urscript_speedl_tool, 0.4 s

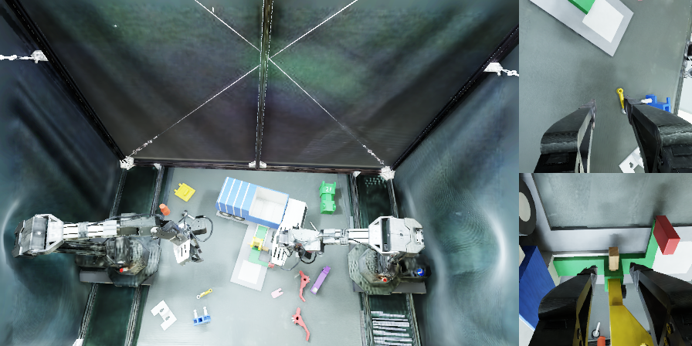R 86 1181 268, -22 97 7, -28 0 -96, 31. L -173 1098 218, 56 80 -23, 22 -42 -88, 28. Camera 1257, 3 90 44, 100 -3 0

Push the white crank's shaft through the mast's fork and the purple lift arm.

speedl(in_tool([0.110, 0.012, -0.077, 0.24, -0.01, -0.45]), a=5) # right
rq_move(127) # right
speedl(in_tool([0.000, 0.000, 0.000, 0.00, 0.00, 0.00]), a=5) # left
rq_move(139) # left
